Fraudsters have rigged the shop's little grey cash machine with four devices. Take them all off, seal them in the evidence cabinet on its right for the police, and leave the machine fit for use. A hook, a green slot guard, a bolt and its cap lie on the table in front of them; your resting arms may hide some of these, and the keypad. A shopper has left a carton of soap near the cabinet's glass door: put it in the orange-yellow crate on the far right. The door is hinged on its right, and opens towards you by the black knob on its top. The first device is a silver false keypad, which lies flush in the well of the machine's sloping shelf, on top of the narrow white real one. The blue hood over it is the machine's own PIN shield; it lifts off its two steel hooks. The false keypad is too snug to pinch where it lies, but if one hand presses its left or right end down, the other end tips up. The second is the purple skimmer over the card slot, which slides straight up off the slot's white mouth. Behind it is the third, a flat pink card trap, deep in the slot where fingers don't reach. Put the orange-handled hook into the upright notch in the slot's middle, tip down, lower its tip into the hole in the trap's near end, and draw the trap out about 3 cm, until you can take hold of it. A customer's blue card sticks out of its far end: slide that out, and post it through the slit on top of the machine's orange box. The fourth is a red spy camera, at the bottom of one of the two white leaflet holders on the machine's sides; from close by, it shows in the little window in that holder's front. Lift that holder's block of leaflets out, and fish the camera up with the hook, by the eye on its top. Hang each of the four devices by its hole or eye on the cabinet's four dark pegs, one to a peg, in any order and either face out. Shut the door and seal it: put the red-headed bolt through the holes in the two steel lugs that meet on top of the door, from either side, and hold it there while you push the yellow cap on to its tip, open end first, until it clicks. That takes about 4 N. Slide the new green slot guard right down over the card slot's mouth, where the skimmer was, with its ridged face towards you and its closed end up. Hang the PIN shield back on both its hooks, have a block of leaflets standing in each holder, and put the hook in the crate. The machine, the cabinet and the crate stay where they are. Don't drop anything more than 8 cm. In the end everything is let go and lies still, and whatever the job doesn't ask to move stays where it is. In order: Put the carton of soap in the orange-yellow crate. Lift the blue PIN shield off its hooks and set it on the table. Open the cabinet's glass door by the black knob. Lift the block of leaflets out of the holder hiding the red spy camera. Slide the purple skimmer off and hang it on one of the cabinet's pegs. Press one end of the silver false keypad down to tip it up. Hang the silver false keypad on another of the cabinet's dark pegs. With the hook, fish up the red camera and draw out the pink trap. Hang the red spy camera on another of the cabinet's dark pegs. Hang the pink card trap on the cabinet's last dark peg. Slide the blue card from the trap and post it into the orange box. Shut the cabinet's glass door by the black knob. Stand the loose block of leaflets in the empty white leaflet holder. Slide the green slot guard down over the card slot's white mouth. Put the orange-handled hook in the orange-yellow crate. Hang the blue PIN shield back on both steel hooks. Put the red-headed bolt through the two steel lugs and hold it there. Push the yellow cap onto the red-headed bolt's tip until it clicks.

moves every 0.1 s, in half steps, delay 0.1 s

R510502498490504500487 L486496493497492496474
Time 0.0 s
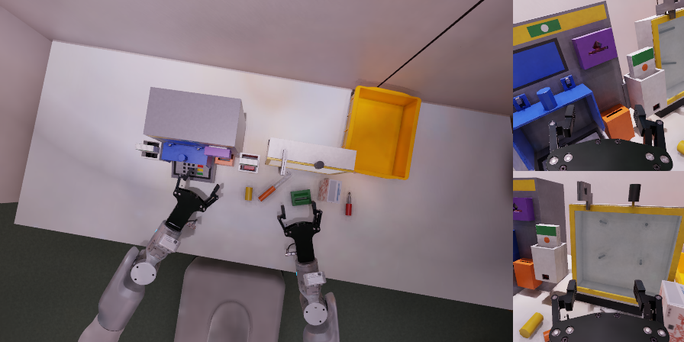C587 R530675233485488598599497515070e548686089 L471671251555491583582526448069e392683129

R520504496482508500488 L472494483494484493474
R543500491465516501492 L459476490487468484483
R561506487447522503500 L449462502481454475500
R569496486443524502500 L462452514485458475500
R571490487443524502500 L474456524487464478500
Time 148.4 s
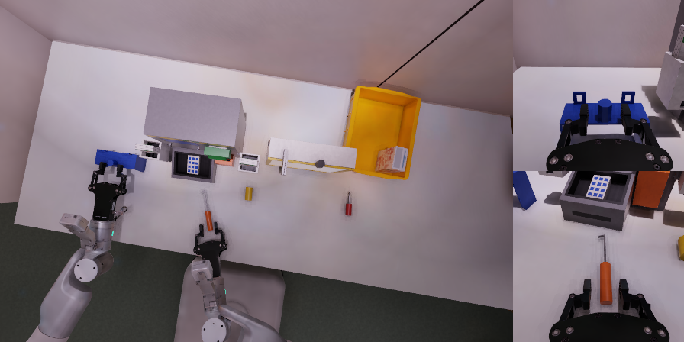C587 R469701217484540590599501517034e551677123 L406684261513501599599500487038e364666125

R498508509e492506493 L501502514
R502506502 L501502504
R502502500
hold
R502502500498500500473 L500500500500500500469
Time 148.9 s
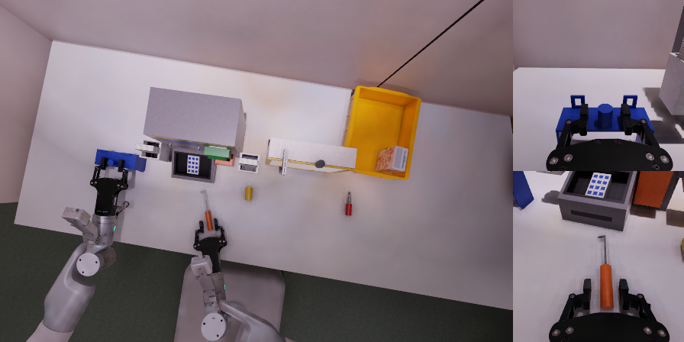C587 R468702219485540590599501517034e550677123 L407685263513500599599499487038e366667127

R502502502500500500473 L500500500500500500469
R500500502500500500482 L500502500500500500480
R502502500500500500493 L500502500500500500493
R502502500500500500493 L500500500500500500492
R502502500500500500493 L500500500500500500492
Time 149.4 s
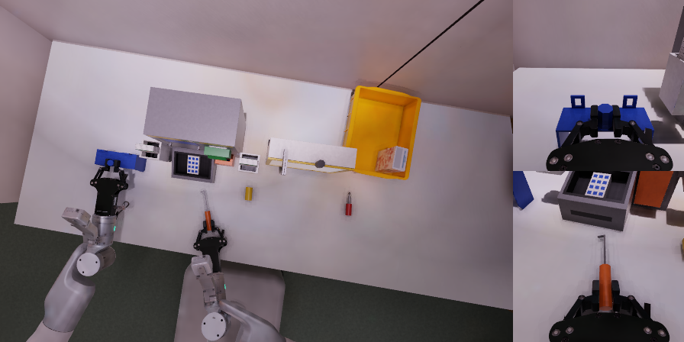C587 R469702219484540590599501517014e550677123 L407685263513500599599499487016e366667127

hold
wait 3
R504486499 L498492490
R508470498 L496484480
R523432501 L498458462
R533404501 L501438447
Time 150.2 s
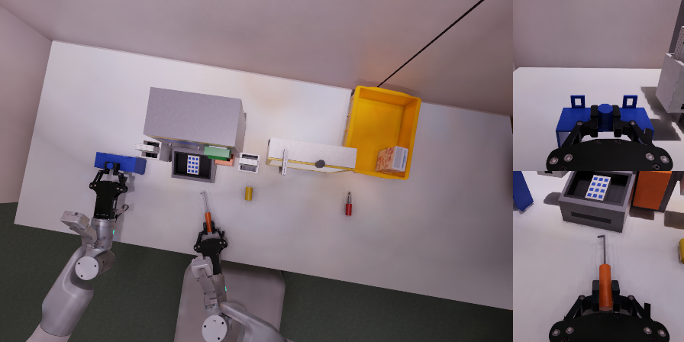C587 R470699218484541590598501517014e552677122 L407683260513501599599499487016e364666126

R566408505498506500490 L538432455
R593428503494510501490e532498477 L571436469502502500490
R613454505492516500490e533504462 L591432477506502499490
R618480500488518500490 L594434479506502499490
R623486501488516500490 L601448483
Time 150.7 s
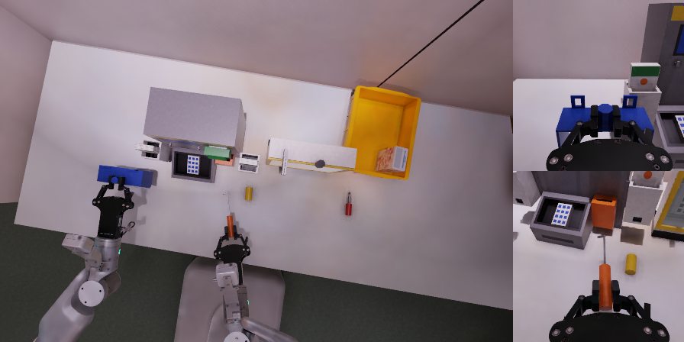C587 R489683218490547588599502510014e560675119 L420668251512500599599500488016e363664124

R625484503488516500490 L604458489
R628482504488518500490e530494465 L611476493
R625482503488518500490e524496466 L611484495e583548536
R623486501488518500490 L606494507
R625482503489516498490 L600496518
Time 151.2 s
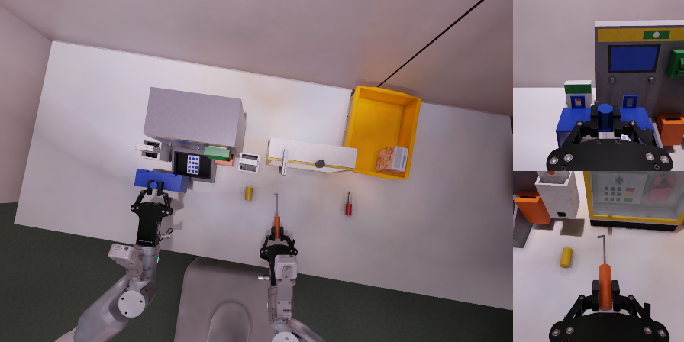C587 R520680217501558581600503497014e570672111 L447663249513499599599501487016e377674132

R627482502489516498490 L565496538
R629484502487518499490 L532498555
R625484511487518499490 L508496549
R623482521491516498490 L505496534
R611486551496512499490e543440520 L503496522
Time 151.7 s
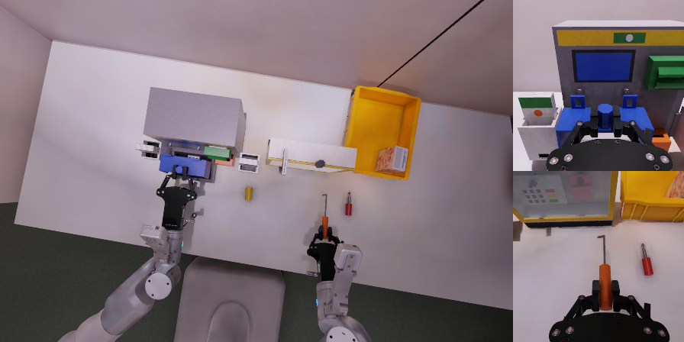C587 R550677218511568573599502483014e579665109 L458663259513499599599500487016e390677141

R597490574496508501490e535438540 L501496516
R587490592497506496490 L502496508
R568492602 L501496504
R549502606
R545508607e486454570
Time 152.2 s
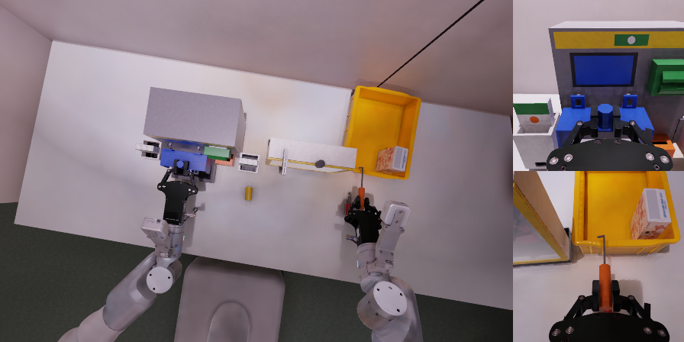C587 R572677239515570570598500479014e582654120 L459663261513499599599500487016e392676143

R530526604e478456572
R525536601
R507542582
R504536567
R503534544
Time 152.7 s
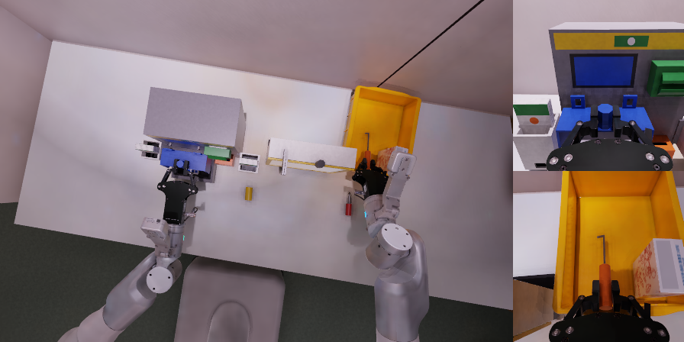C587 R579687263515570570598500479014e575646137 L459663261513498599599500487016e392676143

R500534529
R500528518
R497520513
R498508509
R497502505
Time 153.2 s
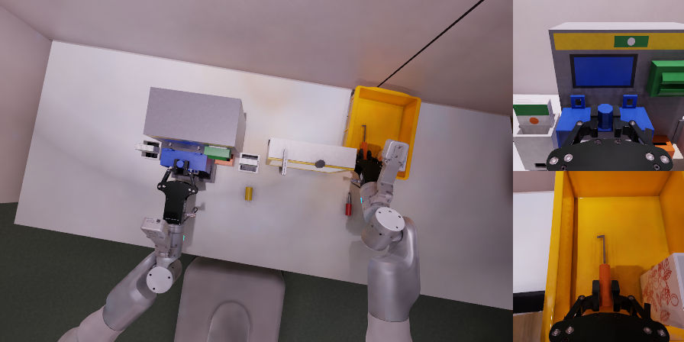C587 R579694268515570570598500478014e569645143 L459663261513498599599500487016e392676143

R496496503
R496496503
R496496503
R496498503
hold
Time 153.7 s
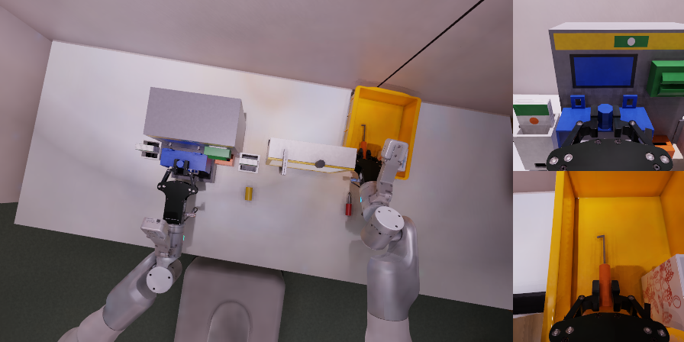C587 R579694269515570570598500478014e569644143 L459663261513498599599500487016e392676143

hold
hold
hold
R500500500500500500516
R500500500500500500516 L501500504
R500500500500500500513 L501500506
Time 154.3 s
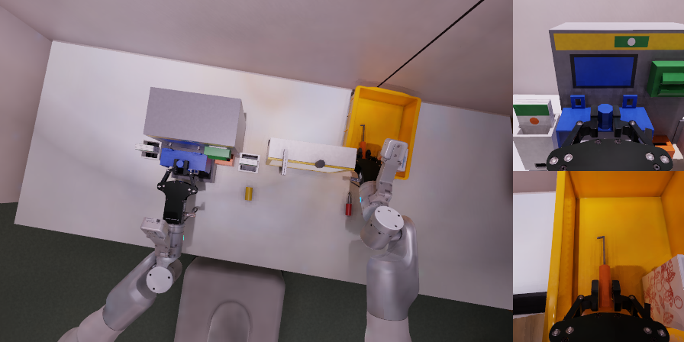C587 R579694269515570570598500479021e569644143 L459663261513498599599500487016e392676143

L499500506
R499492494 L499500504
R498484488 L501500504
R497460468 L501502506
R496440452 L501502506
